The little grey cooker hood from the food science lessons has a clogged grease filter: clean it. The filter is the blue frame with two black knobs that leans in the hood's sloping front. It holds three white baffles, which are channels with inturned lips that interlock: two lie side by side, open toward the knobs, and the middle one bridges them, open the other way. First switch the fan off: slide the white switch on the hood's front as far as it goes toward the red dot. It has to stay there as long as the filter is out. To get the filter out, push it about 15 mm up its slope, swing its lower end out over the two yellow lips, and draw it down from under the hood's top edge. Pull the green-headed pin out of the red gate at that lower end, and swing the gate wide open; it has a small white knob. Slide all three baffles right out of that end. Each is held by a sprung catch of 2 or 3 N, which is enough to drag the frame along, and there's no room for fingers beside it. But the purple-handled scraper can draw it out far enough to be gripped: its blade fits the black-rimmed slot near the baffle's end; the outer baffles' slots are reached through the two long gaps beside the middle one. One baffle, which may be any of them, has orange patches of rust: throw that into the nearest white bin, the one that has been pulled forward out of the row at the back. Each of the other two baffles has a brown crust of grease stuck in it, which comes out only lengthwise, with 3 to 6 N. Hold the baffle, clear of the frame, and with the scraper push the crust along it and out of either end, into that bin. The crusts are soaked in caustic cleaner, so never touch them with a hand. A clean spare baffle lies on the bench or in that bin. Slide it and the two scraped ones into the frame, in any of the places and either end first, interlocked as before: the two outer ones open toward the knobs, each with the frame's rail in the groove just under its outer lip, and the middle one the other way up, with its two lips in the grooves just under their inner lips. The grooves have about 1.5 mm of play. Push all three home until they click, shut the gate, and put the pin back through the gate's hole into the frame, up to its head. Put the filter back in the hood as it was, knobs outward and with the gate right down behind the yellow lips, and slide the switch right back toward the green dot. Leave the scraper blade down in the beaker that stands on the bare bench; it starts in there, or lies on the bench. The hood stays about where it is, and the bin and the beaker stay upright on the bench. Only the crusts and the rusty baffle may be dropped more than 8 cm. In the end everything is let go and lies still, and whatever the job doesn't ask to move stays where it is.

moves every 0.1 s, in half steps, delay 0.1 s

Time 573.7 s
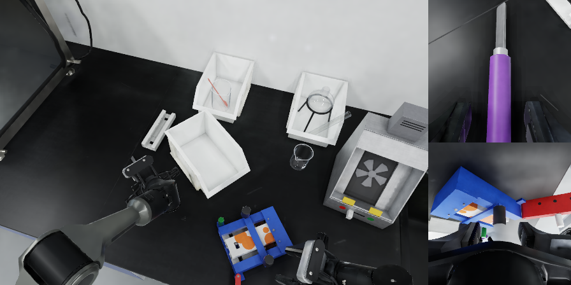C557 R539676278435570530458500409046 L452697337463577552581499559033

R552532510495514472495 L500500500500500500474
R566534514496518468500 L499470490500500500483
R575536517498520463500 L496442480500500500484
R569528517500516468500 L494442481500500500484
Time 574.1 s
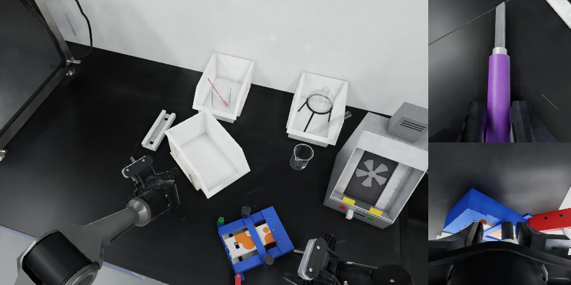C557 R547681279449580531451502413040 L452694337463577552581498559017

R567520518503514470500 L497448480497504503490
R564514521507512470500 L506458479491510505490
R569514523508514468500 L513460475489516506490
R574514526508516466500 L515456476489518506490
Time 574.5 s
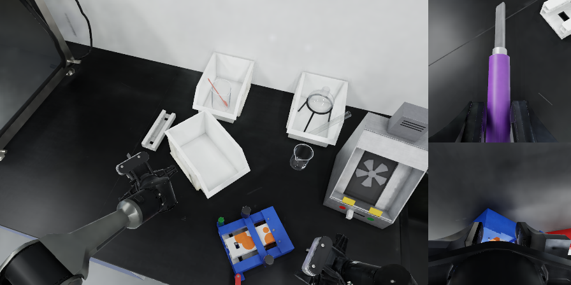C557 R555684280462586534446508416040 L452687334464578552583501556017

R575508528510516465500 L518460479491520505490
R575504528512514466500 L519468481489520506490
R575500530514514466500 L522472482489522506490
R578498531514514466500 L524474484489522506490
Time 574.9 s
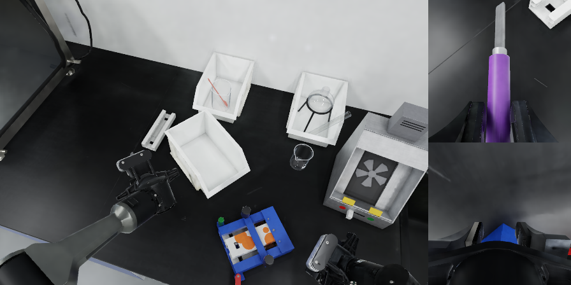C557 R563686282475590537442516420040 L453681330467580551589507546017

R578492533516514465500 L527472485491522503490
R579486535518512465500 L527470487492522503490
R578482537520512464500 L527472485492524503490
R578478539522512463500 L529472486492524503490
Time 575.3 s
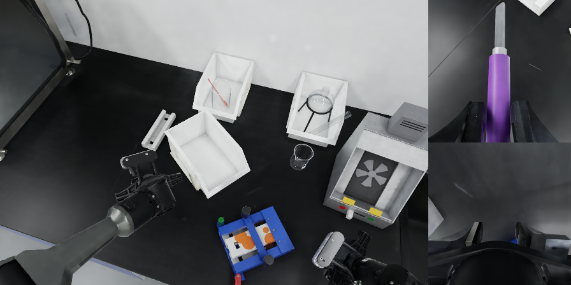C557 R570686284486591540439524424040 L456678328471581550593511536017

R587468547527512460500 L534468480492530503490
R598456554532512456500 L537462477491534503490
R589456553531510460500 L534466480492530501490
R587444558537508458500 L535468480490532501490
